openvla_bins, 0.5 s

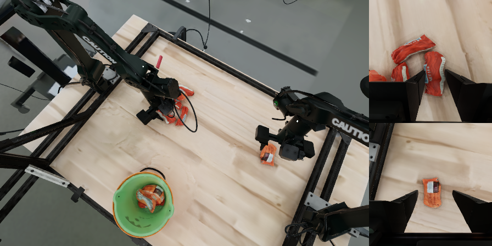R 314 103 645, -12 62 77, -94 -32 11, 73. L -75 -31 731, 27 53 80, -73 66 -19, 36. Camera 703, 0 -29 -96

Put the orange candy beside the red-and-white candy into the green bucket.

130 130 133 127 126 123 235 129 125 118 128 128 128 0
